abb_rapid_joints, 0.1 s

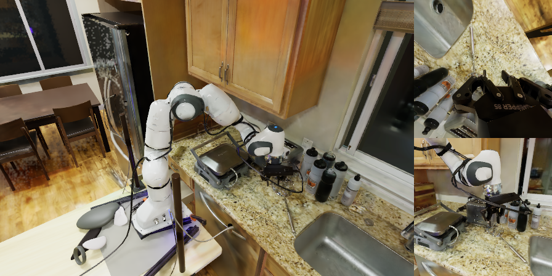R joints -29 11 -2 -127 1 146 -78, 499 -292 189, 10 -6 -99, -72 68 -12, 45. Camera -319 -803 1060, 51 67 -55, 80 -60 0
MoveAbsJ [-28.6,11.0,-1.6,-127.4,1.5,145.8,-77.8], vmax, fine, tool0;
g_MoveTo 45.3;

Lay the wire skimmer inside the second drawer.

MoveAbsJ [-31.8,18.5,-1.3,-121.5,4.7,148.5,-84.7], vmax, fine, tool0;
g_MoveTo 46.1;
